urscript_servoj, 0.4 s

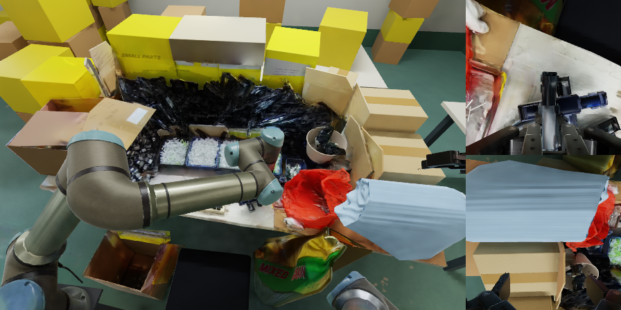R joints 44 -127 110 -95 -70 -40, 375 -533 429, 49 2 -87, 1 100 2, 88. L joints 30 -44 63 -103 -94 -77, 475 -105 55, -12 9 -99, -31 94 12, 18. Camera 0 -55 864, 64 7 -77, 10 -99 0
servoj([0.7748, -2.2113, 1.9237, -1.6543, -1.2141, -0.6983]) # right
rq_move(0) # right
servoj([0.5282, -0.7604, 1.1075, -1.7971, -1.6338, -1.3432]) # left
rq_move(203) # left

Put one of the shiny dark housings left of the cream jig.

servoj([0.5213, -0.7901, 1.1038, -1.7692, -1.6345, -1.3501]) # left
rq_move(254) # left
